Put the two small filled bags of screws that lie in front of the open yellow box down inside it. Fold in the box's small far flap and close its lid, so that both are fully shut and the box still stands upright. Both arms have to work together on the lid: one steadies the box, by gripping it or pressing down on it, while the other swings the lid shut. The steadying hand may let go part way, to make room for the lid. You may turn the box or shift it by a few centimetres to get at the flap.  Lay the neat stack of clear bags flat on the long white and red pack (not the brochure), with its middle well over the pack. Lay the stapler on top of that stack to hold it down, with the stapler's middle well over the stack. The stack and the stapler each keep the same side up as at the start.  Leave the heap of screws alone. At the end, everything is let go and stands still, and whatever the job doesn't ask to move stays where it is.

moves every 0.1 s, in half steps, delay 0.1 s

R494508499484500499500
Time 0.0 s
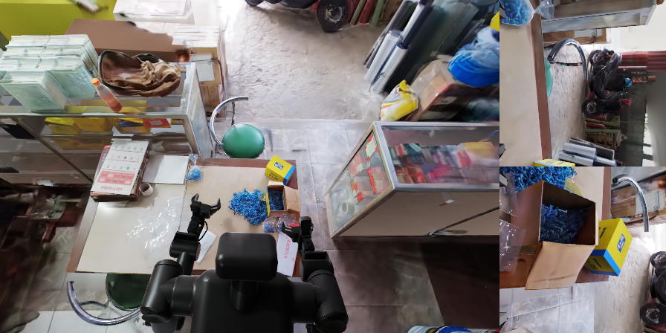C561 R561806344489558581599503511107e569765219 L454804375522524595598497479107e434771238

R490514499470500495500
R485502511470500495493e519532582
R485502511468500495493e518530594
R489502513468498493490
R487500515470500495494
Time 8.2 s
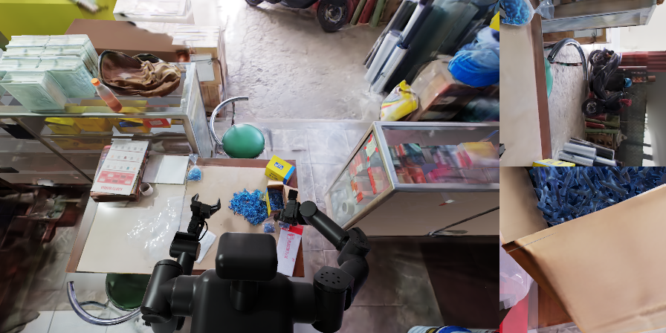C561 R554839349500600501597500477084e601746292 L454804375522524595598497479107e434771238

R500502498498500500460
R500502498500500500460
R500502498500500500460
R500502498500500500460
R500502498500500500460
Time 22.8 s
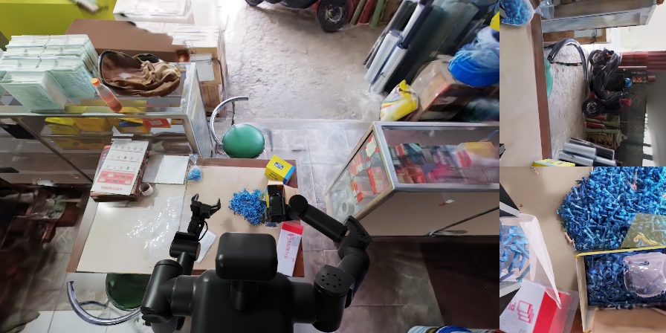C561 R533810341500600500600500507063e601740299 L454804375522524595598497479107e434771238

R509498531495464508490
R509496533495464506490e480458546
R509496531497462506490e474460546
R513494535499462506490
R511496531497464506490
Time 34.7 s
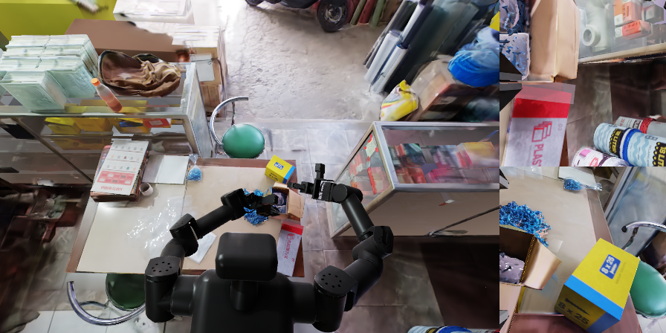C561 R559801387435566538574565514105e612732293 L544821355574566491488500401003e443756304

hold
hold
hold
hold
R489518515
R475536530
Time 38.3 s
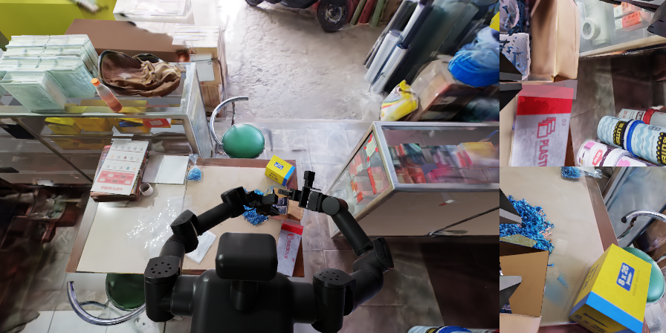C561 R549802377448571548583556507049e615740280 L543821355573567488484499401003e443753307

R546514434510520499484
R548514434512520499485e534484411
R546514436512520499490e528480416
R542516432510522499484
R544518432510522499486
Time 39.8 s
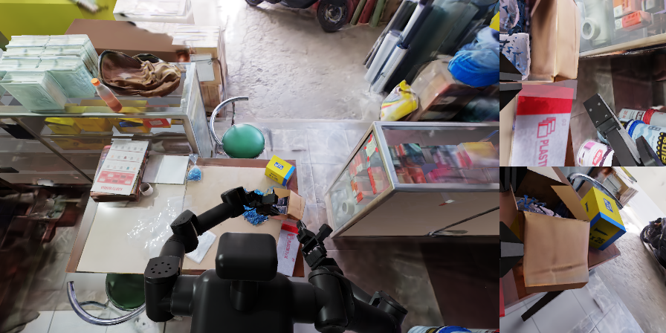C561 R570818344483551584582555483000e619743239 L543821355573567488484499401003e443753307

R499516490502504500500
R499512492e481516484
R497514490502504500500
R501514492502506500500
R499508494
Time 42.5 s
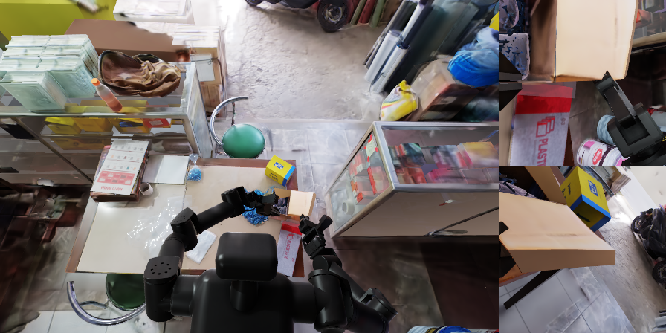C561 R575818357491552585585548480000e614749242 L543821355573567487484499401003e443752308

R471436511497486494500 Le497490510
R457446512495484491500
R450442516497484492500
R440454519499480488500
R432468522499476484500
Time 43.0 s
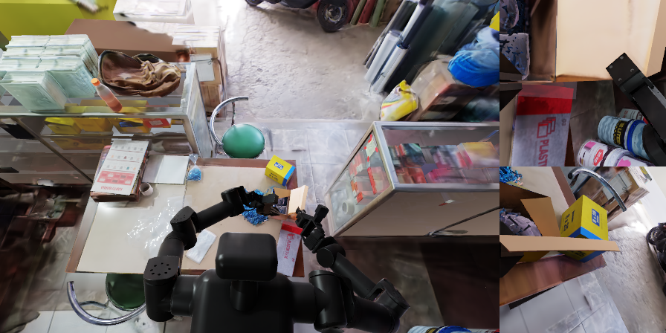C561 R565803359484557580592539491000e620743249 L543821355573567488484500401003e442751309

R440476523499478488500
R443484527497480488500 L500500498500502498520
R445496529493480483500 L500500498500502498520
R453502528495482486500 L480480502500500500516
R468502525501488488500e473526530 L459460506
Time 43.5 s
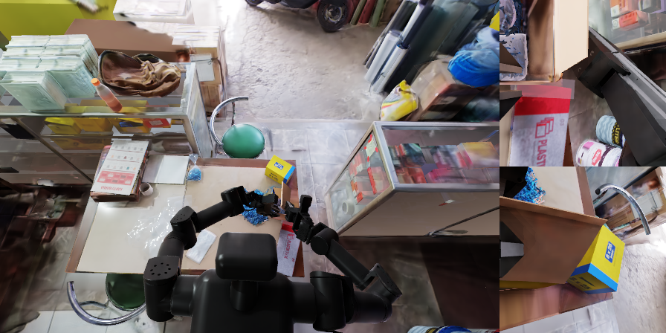C561 R550802364477564574596527507000e617746259 L542819355573567487483500401021e440750310

R476508518501492490500e476522518 L455452512e443476513
R474514518499494492500 L455450512e445474513
R476518522497494490500 L453446510
R474518518497494492500 L457450508
R478516518497494494500 L461446510
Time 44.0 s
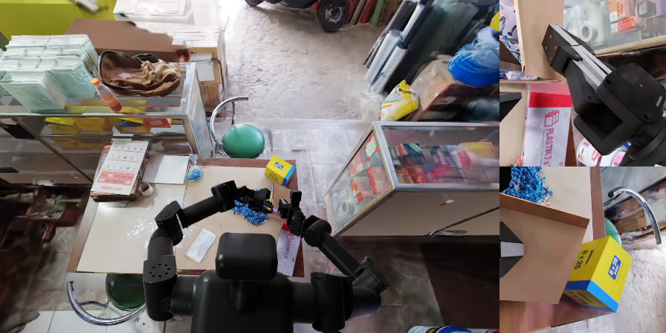C561 R545806368479566572598518512000e611751265 L532808356573567487483500401022e428746312

R480524516495494493500 L463438509
R483524512494494495500 L469438509
R487518513498496496500 L465442509
R491516511499496494500 L465442507
R489516507498494496500 L469442509
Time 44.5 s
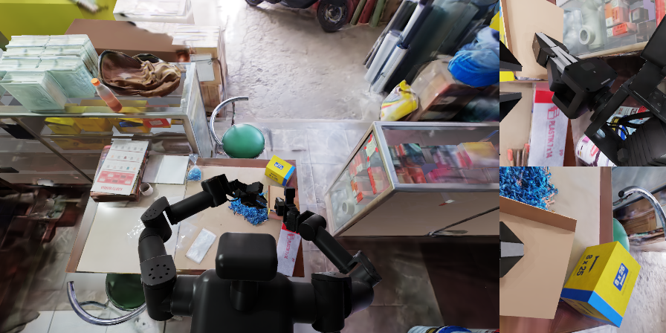C561 R542811371480570569598514515000e607753270 L524794358573567487483499401022e419740312

R495510506 L481466506
R498506502 L494488503
R498486496498498498500
R499474490496498496500
R503466492496498496500
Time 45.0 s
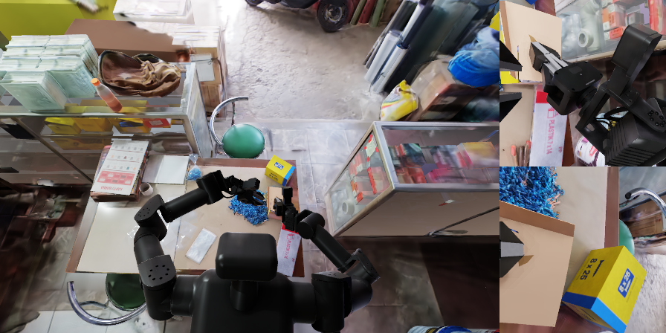C561 R540811371480572566598511518000e606753272 L521789359573567488483500401022e415737312

R504470496
R504476498
R502480496498498498500
R502484496
R504480500
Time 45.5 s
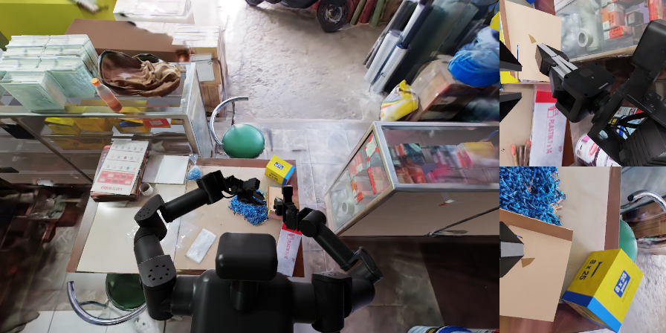C561 R540807369480574565598510519000e608752273 L521789359573567488483500401022e415737312

R504482496500498498500
R504484496
R504490500e496502500
R502496502e494506499
hold
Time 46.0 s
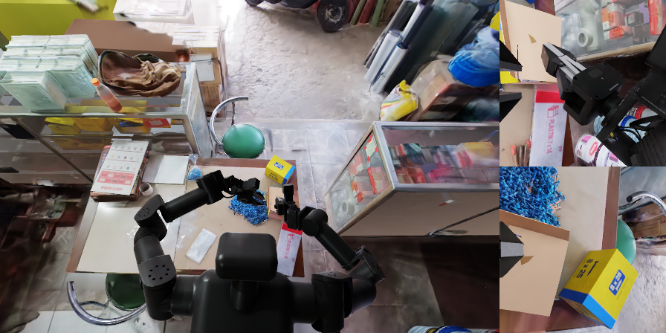C561 R541803369480574565598509519000e609751273 L521789359573567488483500401022e414738312

hold
hold
hold
L475512486500488502519
L452522472500478502519
L441528460498476502513
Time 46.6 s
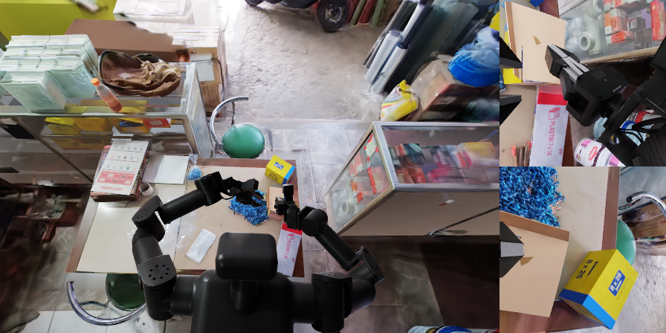C561 R541803369480574564598509519000e609751272 L518790358574567492489501401032e411738310

R498502478492504499514 L444530459498476502523
R496506455484508497511 L442530459498476500520
R493506449482506498509 L444530459498476500514
R492504451484506499512 L441530460498476502521
R497504449484508499511 L442530459498476502519
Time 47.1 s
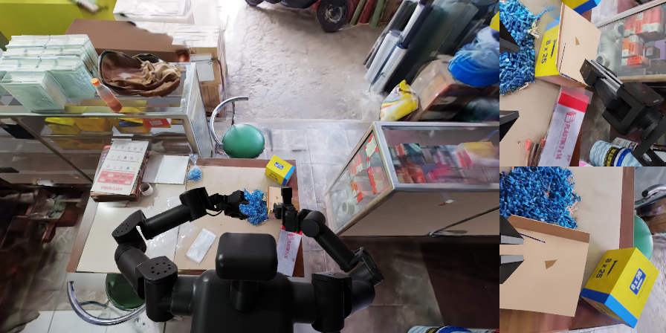C561 R541805359485581556599509513014e608752271 L502797349573567510514500401064e396739294

R493506449484506499508 L442530459498476502513
R493506449484506499513 L444530457498476502517
R493504447482508498512 L444530459498474502514
R493506449482508498508 L444532459498476502510
R492506451484506499512 L444532457498476502512
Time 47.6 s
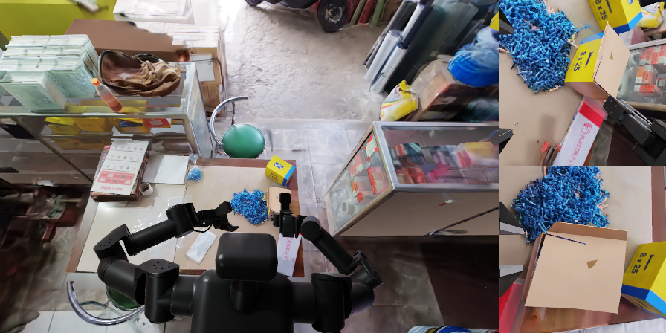C561 R539806347490589545599509506032e607754268 L489803341569568525534500406089e386736282

R495508449484506499510 L442534457498476502510
R493510449484508499507 L442534457498476502508e473480445
R493516449482508498508 L442536457498476502508e476478450
R491520449482506498507 L444536453496476502506
R494522451482506498505 L444538453496476502500
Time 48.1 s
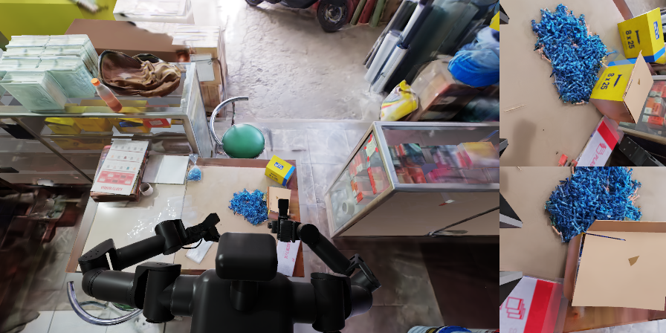C561 R538808335494595532600507498046e606756265 L474810333561569540555500416103e379731269

R493526449482508498505 L444536455496476502500
R494530451482508498500 L442540455496476502500
R493532449482508498500e506494501 L440540456498476502500
R497520472490504499500e515486511 L463528466496486502500
R500522474490502497500 L465528467496486502500
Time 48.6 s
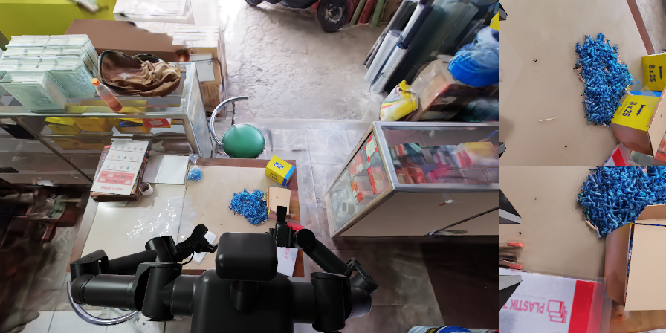C561 R536815322497598517599505490052e605757263 L460819323550570551571499430105e375725262

R501528468486506497500 L453530470500478502500
R498536460484506497500 L446540459496478504500
R497524472488504499500e507494509 L465528467496486502500
R496520476490504499500e511488515 L472520475498488502500
R504518482492504497500 L472518479500488502500
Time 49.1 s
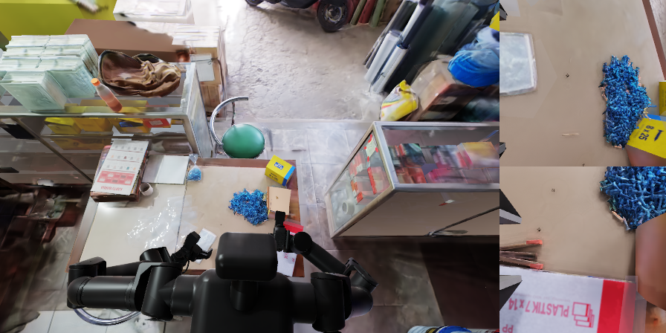C561 R536821316499600508599502485052e605757264 L450824318541570558582500442105e374724259

R502518480492502497500 L472520477498488500500
R501516484494502497500 L478516480498490500500
R497514486494502499500e507490513 L483514484498492502500
R499510488e510486517 L487510487
R505508494498502498500 L489508489500496500500
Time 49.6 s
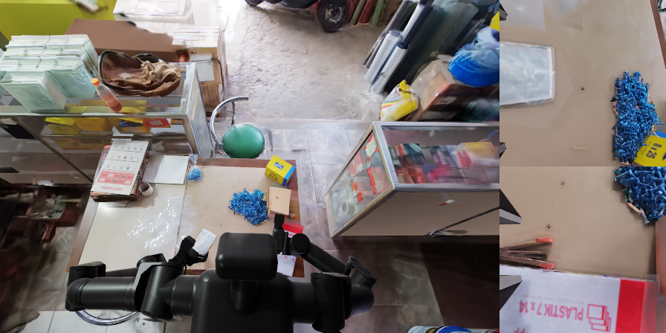C561 R535825312499600503599501484052e606756265 L445827315537571561586500448105e374724258

R503508492496502498500 L489508489500494500500
R501508490 L489510489
R501508490496502500500e509488517 L491510489500496500500
R501506494e509488517 L495506493
R506502501 L501502494
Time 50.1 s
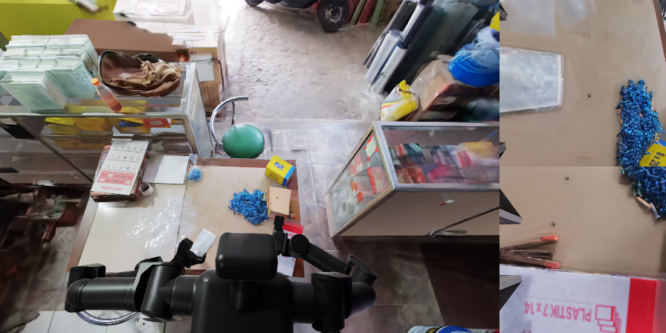C561 R535827310500600500598500482052e607754267 L442829313534571562588500452105e374724257

hold
hold
hold
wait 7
R496528500500508500500 L501516508
R494558499500518500500 L505530516500498500500
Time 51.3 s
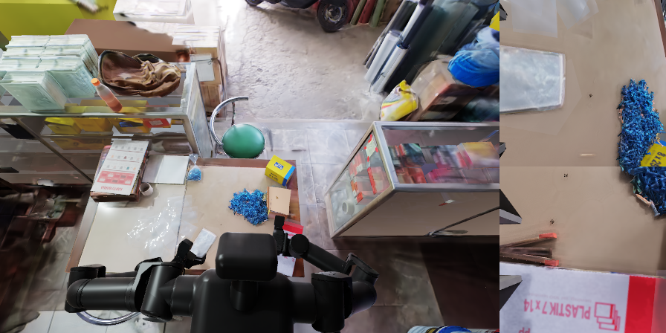C561 R536828311500600500598500481052e607754268 L442830312534571562588500452105e375725256

R493546491498512500500 L501522516
R495534491 L500520518
R496536500 L500530520500498500500
R498532496e495500512 L502532520
R498522496e499498514 L502528518
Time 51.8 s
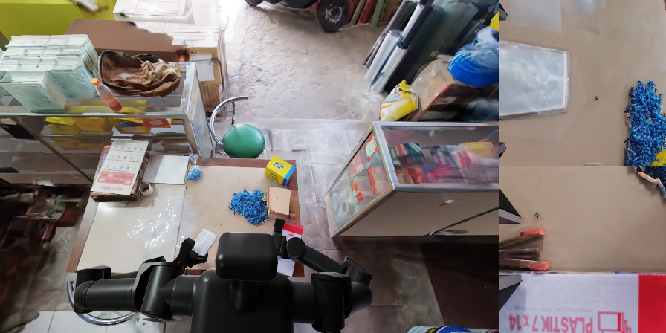C561 R535838310500600500597500474052e604757267 L444837315533571562588500453105e377731256

R494510503 L501524514
R489504505 L499520512
R484502505 L497516508500500502495
R486506505 L497512508502500502495
R490504503500500500460 L497506506502500500460
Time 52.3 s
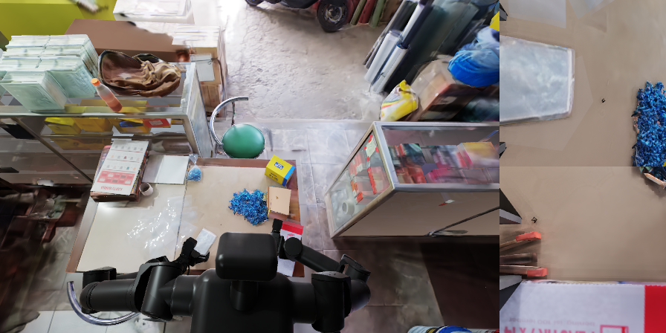C561 R532841311500600500597500474052e602757269 L444842317533571562588500453102e380736255

R494500501500500500460 L497502506500500500460
R498500500500500500460 L498502504500500500460
R498500500500500500461 L498502504500500500460
R498500500500500500461 L496502502500500500460
R498500500500500500461 L496502502500500502460
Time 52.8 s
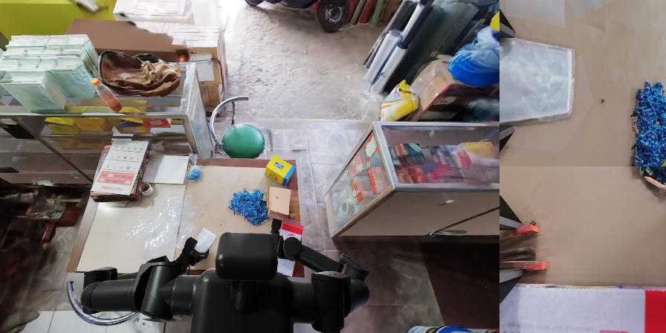C561 R532841311500600500597500474040e602758269 L444842317533570563588500453083e380736255

R500470500 L496492502
R502440500 L496480502
R500450504e519482514 L498480502
R512458519502496500490e522474526 L500482502
R525448530500490500490 L500480502
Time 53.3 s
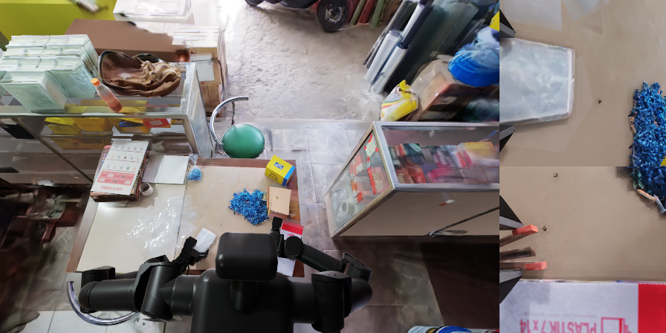C561 R532832311500600499597500475040e605755271 L444840317533571562588500453083e379734256

R525452534502492498490 L500480502
R528456543504492498490 L500480502
R532458543500490500490 L500480500
R539456554502490500490e529452539 L498480500
R541456554502490500490e528448541 L498480500
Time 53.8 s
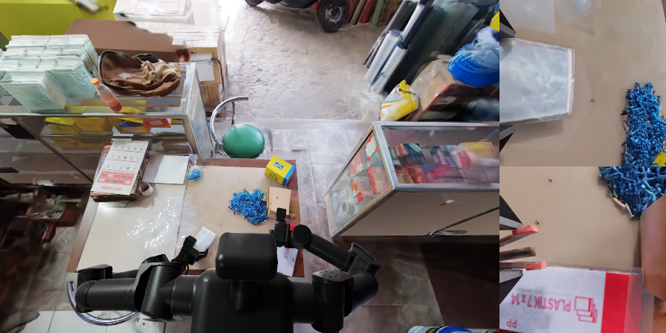C561 R538821319500600499599500483040e610748276 L444836317533571563588500453083e377731257

R541456552502488498490 L500478500
R538460550504490498490 L500480500
R523474532502494498490 L500486500
R520478526502496500490e512468521 L498490502
R518478524500494500490e512464523 L500488502
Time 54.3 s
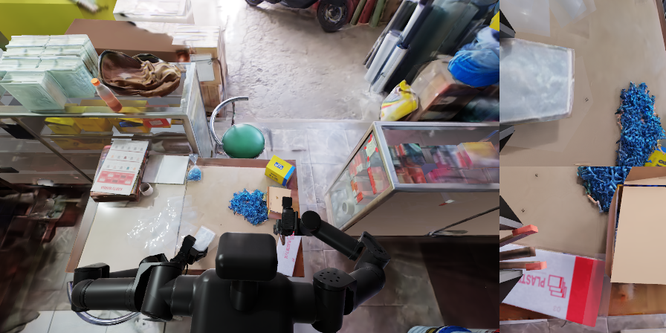C561 R546813328500600499600500491040e614739283 L444832317533571562588501453083e376728257

R524478526502494498490 L500488500
R516482522 L500490500
R513486513500496500490 L500492500
R511488513 L500494500
R511488513e507474515 L500494500
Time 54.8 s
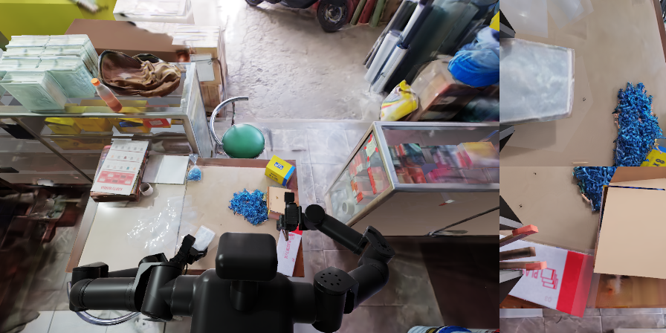C561 R549809332500600499600500496040e616734287 L444830317533571562588501453083e375726257

R511488513500498500490e509470517 L498494500
R513488513 L500492502
R509490511502498498490 L500494502
R504496504 L500494502
L500496502
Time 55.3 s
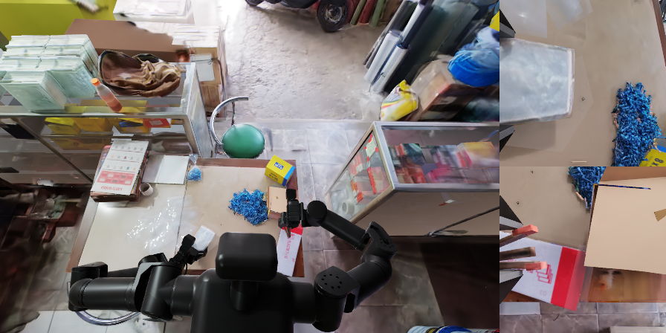C561 R551807335500600500600500497040e617730289 L444829317533571562588500453083e375726257

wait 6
L530498501
L560498503
L580492507500502496490
L579492509
L579492511502504498490
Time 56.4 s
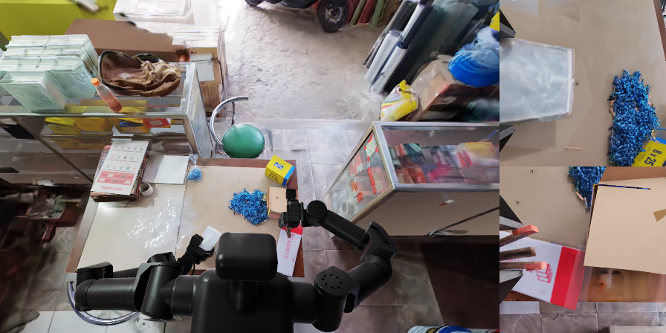C561 R551807335501600500600499497040e617730289 L454829317532572562588501453083e378732258

L581492509
L579492509
L582492507
L582492507500504496490
L582492507
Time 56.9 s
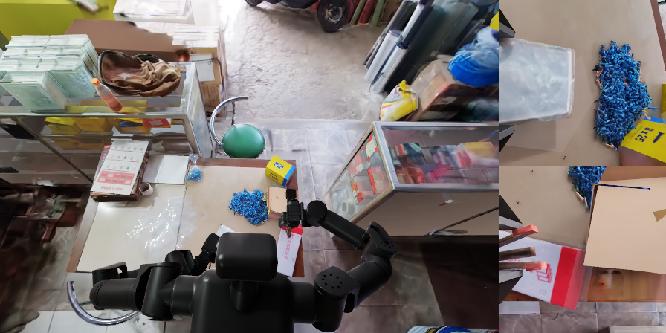C561 R551807335501600500600499497040e617730289 L472828319533572561588500452083e385744259

L580492507
L580494505502504498490e550552499
L580496503e552550499
L578498499
L578498499
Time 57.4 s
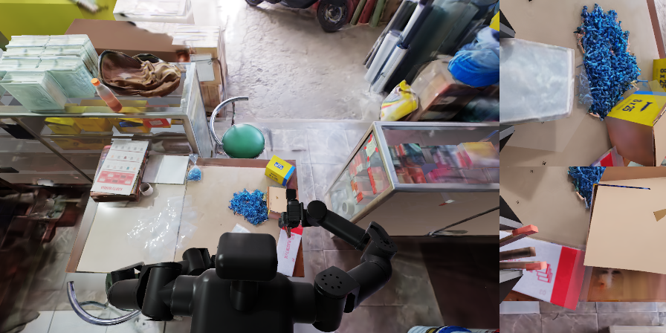C561 R551807335501600500600499497040e617730289 L491827320535571561587500450083e397755260

L578498499500504498490
L578498499
L576498499
L579498495
L579500493502504500490
